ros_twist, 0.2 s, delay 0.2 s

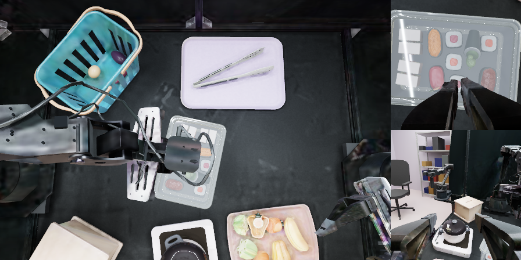R -108 -197 300, -37 93 0, 93 37 3, 55. L 33 44 205, -4 -50 -86, -100 9 -1, 0. Camera -4 -1 707, 18 1 -98, 1 -100 -1

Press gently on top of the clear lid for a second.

right_twist: {linear: {x: 0.000, y: 0.000, z: 0.000}, angular: {x: 0.00, y: 0.00, z: 0.00}}
right_gripper: {position: 0.055}
left_twist: {linear: {x: 0.005, y: -0.041, z: -0.178}, angular: {x: 0.09, y: -0.01, z: -0.01}}
left_gripper: {position: 0.000}
